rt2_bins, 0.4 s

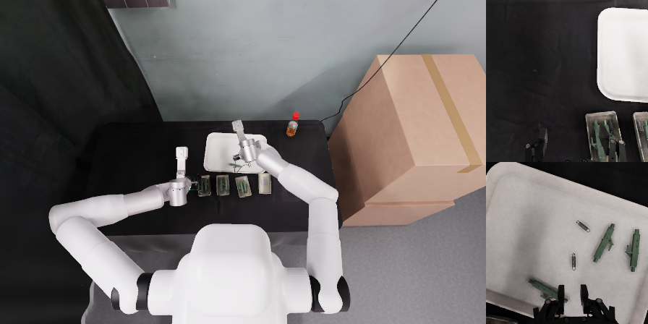R 582 -26 60, 37 11 -92, 30 -95 1, 21. L 461 206 93, 58 5 -81, 8 -100 0, 70. Camera -4 -22 1184, 45 -1 -90, 1 -100 1

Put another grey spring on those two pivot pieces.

0 146 131 125 130 124 131 179 128 128 128 128 128 128 1
